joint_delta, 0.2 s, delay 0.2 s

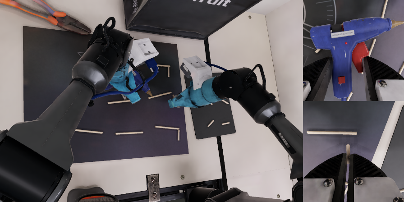R joints 10 94 -57 1 56 -4, 283 -228 42, 2 2 -100, 26 -97 -1, 3. L joints -37 120 -94 -21 59 36, 334 -44 58, -1 -37 -93, -89 -42 18, 45. Camera 153 195 720, 17 -44 -88, -9 -90 43

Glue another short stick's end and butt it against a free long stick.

R492531499490497513497 L500500500500500500455
